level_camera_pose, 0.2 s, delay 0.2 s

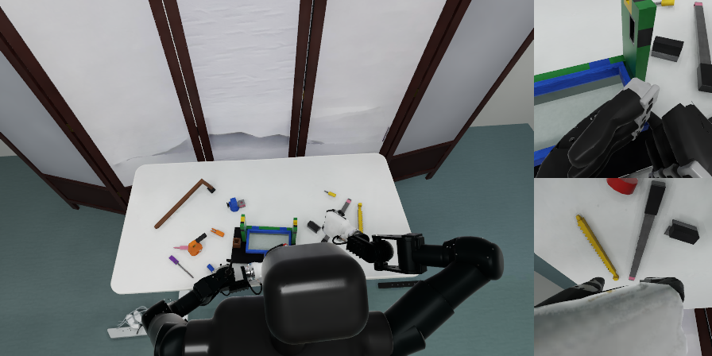R 244 1024 502, 36 84 40, -87 16 46, 45, tips -18 134 188, -13 187 188, -25 143 149, -46 148 144, -68 151 138. L 61 1121 467, 28 51 81, 94 3 -34, 15, tips 44 121 189, 45 179 194, 49 130 148, 69 134 140, 89 138 129. Camera 1182, -1 82 57, 100 1 0
R561756375536584540413516546045t500500500i500500500m500500500r500500500l500500500 L515780367528551581594503466015t500500500i500500500m500500500r500500500l500500500

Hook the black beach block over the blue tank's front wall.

R561756376536584540413516546050 L515781366527552581594504466041t500494501i499508499
